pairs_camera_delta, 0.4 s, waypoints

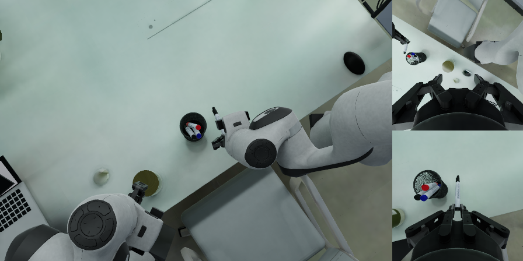R 99 20 1059, -14 -10 99, 95 -31 10, 15. L -156 197 802, -2 18 98, -44 88 -17, 85. Camera 1159, 1 -16 -99

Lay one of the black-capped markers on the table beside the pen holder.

R: position x=-10 y=+13 z=+64 rotation rx=+4.0 ry=+0.8 rz=-1.2 grip=-15 | L: position x=+0 y=+0 z=+0
